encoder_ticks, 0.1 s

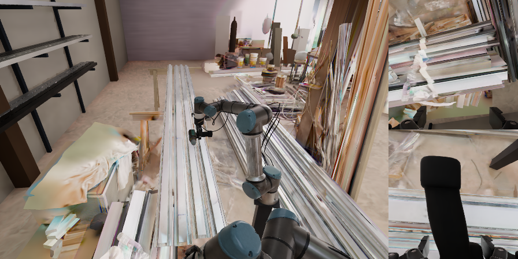R joints 48 -75 88 -102 -90 -63, 525 -683 985, 0 0 -100, -36 93 0, 75. L joints 73 -127 112 -104 -82 -15, 372 442 1188, 51 -1 -86, 0 100 -2, 88. Camera 255 727 1855, 19 -85 -49, -98 -21 0
2588,1194,3045,882,1021,1327,75,2877,600,3319,866,1112,1874,88

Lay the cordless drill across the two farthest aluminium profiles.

2587,1192,3044,882,1021,1326,34,2877,600,3319,866,1112,1874,88
